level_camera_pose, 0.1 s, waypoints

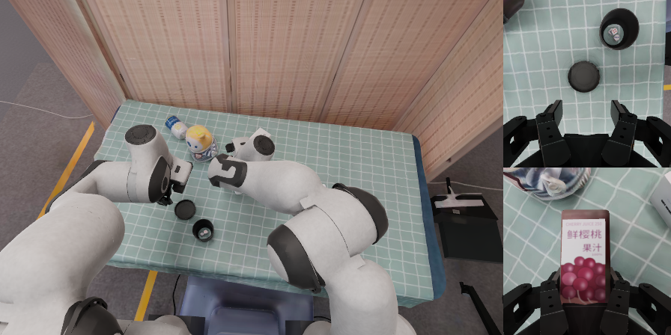R -52 980 512, -32 93 19, 90 24 37, 47. L -241 850 372, 0 100 0, -23 0 -97, 58. Camera 1041, 2 88 48, 100 -2 0
R487745378468593519590524537047 L440712343500600500477500403058

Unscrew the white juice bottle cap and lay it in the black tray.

R486743378463591518592532524007
